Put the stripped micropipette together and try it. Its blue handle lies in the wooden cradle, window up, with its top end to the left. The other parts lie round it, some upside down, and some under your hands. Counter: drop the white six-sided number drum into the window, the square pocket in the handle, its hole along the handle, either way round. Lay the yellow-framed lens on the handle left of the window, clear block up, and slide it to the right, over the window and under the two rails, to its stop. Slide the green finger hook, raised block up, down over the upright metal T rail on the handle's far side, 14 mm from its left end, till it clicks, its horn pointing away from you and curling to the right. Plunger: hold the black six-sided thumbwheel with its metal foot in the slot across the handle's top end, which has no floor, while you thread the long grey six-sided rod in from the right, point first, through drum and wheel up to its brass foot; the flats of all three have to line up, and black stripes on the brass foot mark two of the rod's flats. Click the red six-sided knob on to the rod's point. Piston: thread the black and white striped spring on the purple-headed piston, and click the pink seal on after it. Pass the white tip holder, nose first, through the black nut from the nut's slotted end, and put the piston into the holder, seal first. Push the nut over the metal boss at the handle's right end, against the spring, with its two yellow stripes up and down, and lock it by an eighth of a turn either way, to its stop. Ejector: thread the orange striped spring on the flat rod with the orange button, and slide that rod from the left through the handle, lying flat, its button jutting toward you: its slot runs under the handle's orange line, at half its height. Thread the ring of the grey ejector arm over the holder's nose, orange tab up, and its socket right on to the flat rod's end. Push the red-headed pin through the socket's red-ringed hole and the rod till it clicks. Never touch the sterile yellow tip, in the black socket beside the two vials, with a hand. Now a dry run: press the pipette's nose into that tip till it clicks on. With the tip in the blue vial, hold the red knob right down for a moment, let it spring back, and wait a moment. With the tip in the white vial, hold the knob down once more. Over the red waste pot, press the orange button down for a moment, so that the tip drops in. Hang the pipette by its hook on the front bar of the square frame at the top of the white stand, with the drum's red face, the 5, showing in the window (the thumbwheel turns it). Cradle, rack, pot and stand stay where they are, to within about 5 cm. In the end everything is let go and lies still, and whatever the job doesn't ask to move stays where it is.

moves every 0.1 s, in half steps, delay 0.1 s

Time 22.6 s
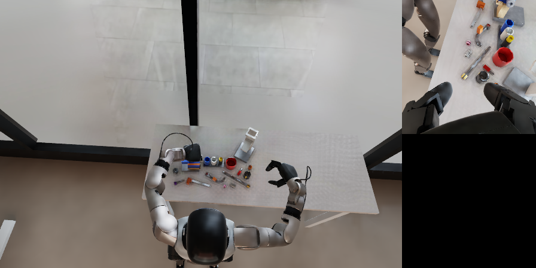C561 R579765342436577503487486598042e581746281 L489779372486595529599515498016e456735324

L504488504
L502488506
L504488504
L504490504
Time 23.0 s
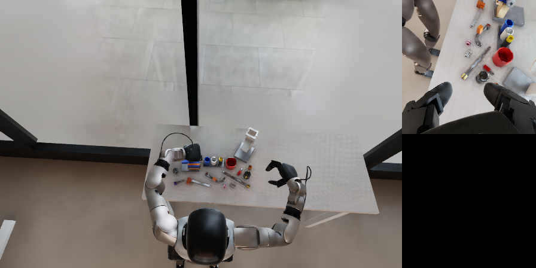C561 R579765342436577503487486598042e581746281 L488779372486595529599516498016e456735324

L506492504
L504494504
L502494504
hold
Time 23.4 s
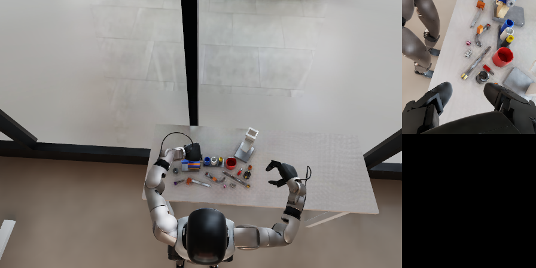C561 R579765342436577503487486598042e581746281 L489778372487595530599514498016e456734324

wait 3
L502504500
L502506500498498502490
L502508500
L500510498
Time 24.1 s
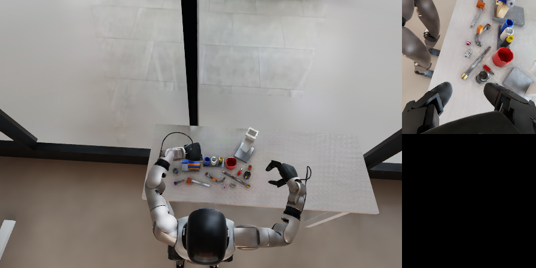C561 R579765342436577503487486598042e581746281 L489778372487595530599514499016e456734324

L500508500
L500508498
L498508498498500498490
L498508498500502494490
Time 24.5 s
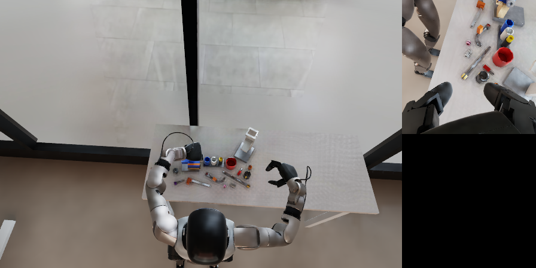C561 R579765342436577503487486598042e581746281 L490778372488595530599513499016e457735324

L496510496499500488490
L494510496499500484490
L492508498499500484490
L492510498499500488490
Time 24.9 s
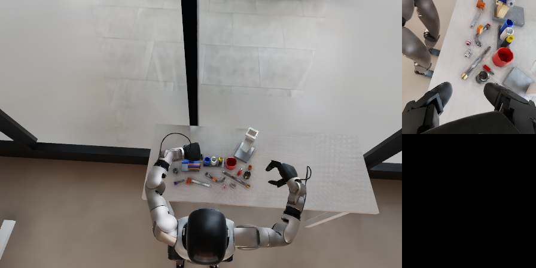C561 R579765342436577503487486598042e581746281 L490779372497595530600503499016e456735324

L492510496
L494508496
L494508496
L494508496
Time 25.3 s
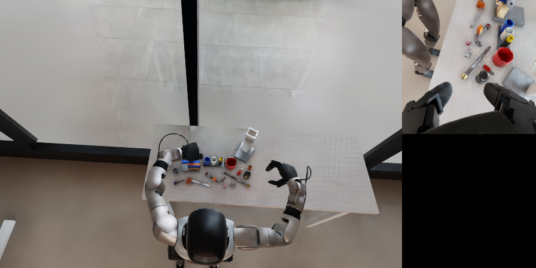C561 R579765342436577503487486598042e581746281 L490779373501595530600500499016e456736324

L494508496
L494508496
L494508496
L496508496
L496506496
L496506496
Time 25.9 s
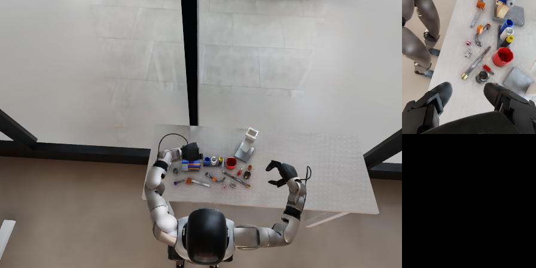C561 R579765342436577503487486598042e581746281 L490779373501595531600499499016e456736323

L498506496
L498506498
L498504498
L498504498
L500504498
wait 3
L498500498498500496490
L498500498500500492490
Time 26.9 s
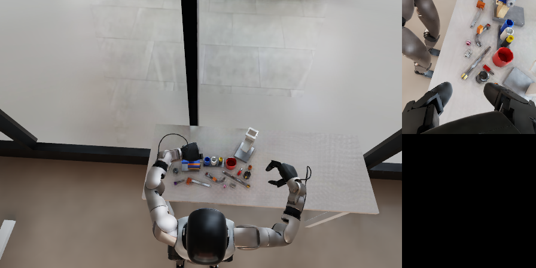C561 R579765342436577503487486598042e581746281 L490779372502595531600499499016e455736323

L496500498499500490490
L496500498499502490490
L494500498500500494490
L494500500
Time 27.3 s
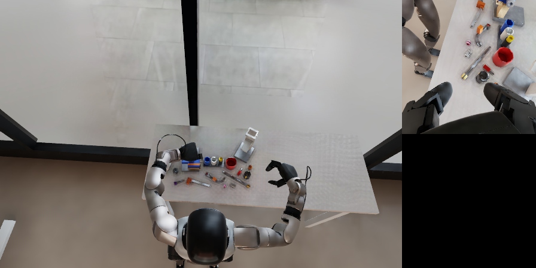C561 R579765342436577503487486598042e581746281 L489779372506595530600494499016e455736323

hold
hold
L500500500500500502490
L502500502500500506490
L502500502500500508490
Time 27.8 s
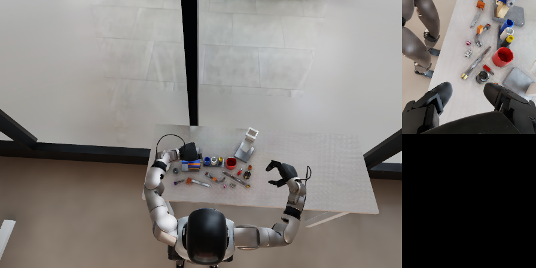C561 R579765342436577503487486598042e581746281 L489779372507595530600493499016e455736323

L502502502500500508490
hold
hold
hold
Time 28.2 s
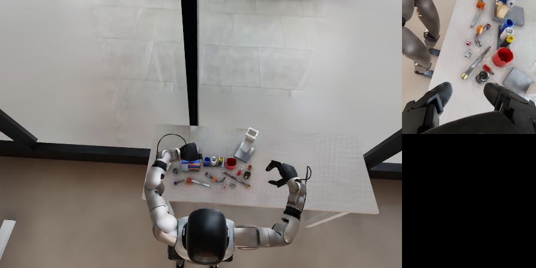C561 R579765342436577503487486598042e581746281 L489779372504595530600496499016e455736323

hold
L500502500500500498490
L498500500500500496490
L500500498500500494490
L498500498500500494490
L500494502502500494490
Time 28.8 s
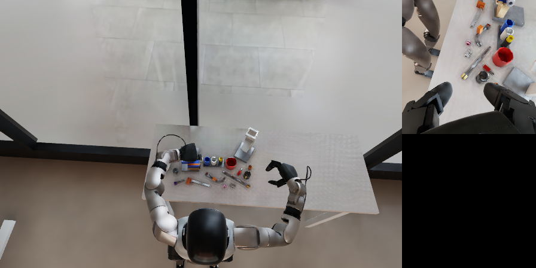C561 R579765342436577503487486598042e581746281 L488780372504596529600496499016e455737323

L500492504
L500490506
L500490506
L502490504
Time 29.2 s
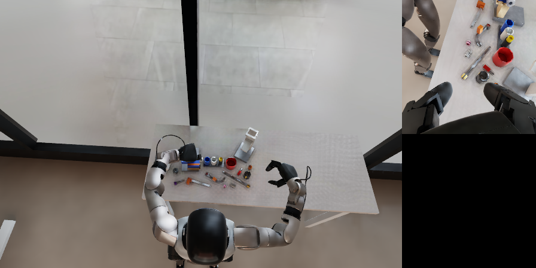C561 R579765342436577503487486598042e581746281 L488781372506596529600494499016e455737323

L502490504
L500490506
L500490504
L500492504
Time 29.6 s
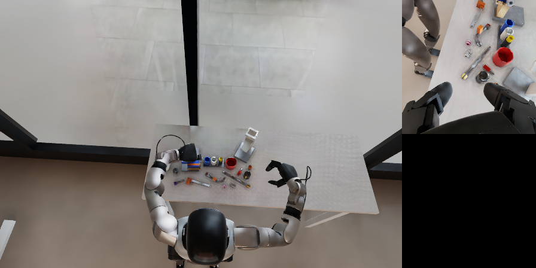C561 R579765342436577503487486598042e581746281 L488780371506596528600494499016e455737323

L502494504
L502494504
L502496504
L502496504
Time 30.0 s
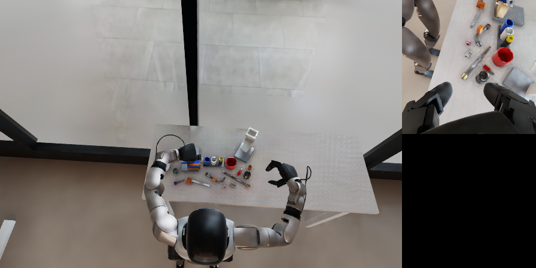C561 R579765342436577503487486598042e581746281 L488780372506596528600494499016e455736323

L502496504
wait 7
L500500500500500500515
L500500500500500500515
L500494498500500500511
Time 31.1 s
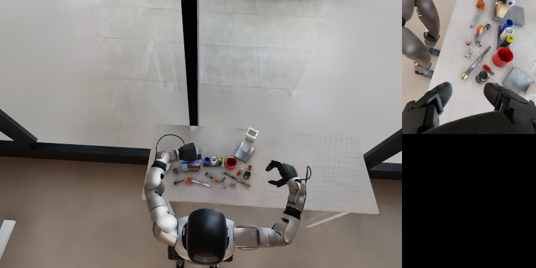C561 R579765342436577503488486598042e581746281 L488780372506596529600494499017e455736323

L502486496500502500507
L504474492500502498506
L505468488498502498506
L485472485498492496514
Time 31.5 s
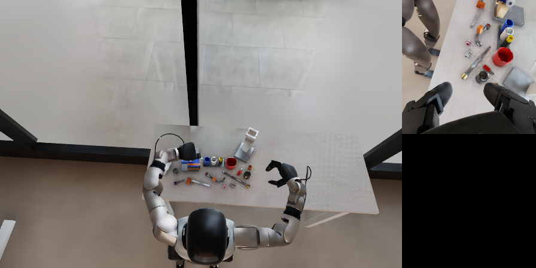C561 R579765342436577503488486598042e581746281 L487777372504595530600496500020e453736322

L465482482494484494514
L447496481494476492511
L441504483494474492508
L447508485496476492507
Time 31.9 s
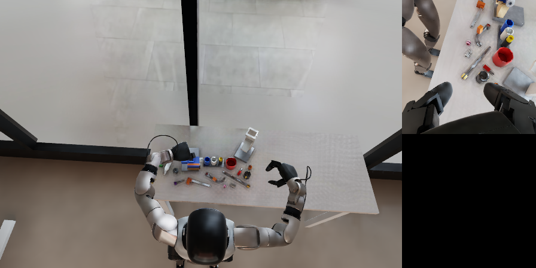C561 R579765342436577503488486598042e581746281 L478775369501596527599495512027e445736318

L447512487496476494506
L441516487496472494506
L443516489496474494505
L443520487496474494505
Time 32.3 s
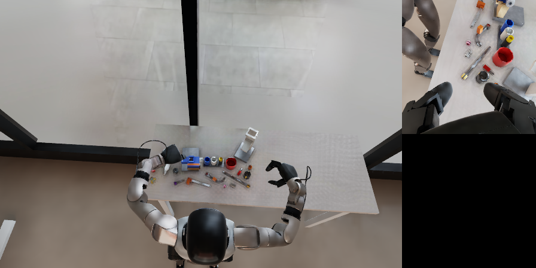C561 R579765342436577503488486598042e581746281 L467778367498597524596495529028e438737312

L437524485496472494505
L441522485496474494505
L441524487498472494505
L437528485496470494505
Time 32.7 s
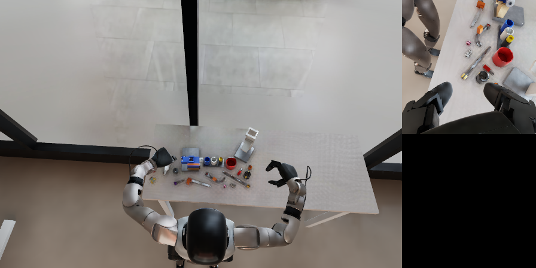C561 R579765342436577503488486598042e581746281 L456783364496598521590495544029e435739307

L439528483496472496505
L439532483496472496500
L437538479496470496500
L441538479496472496500
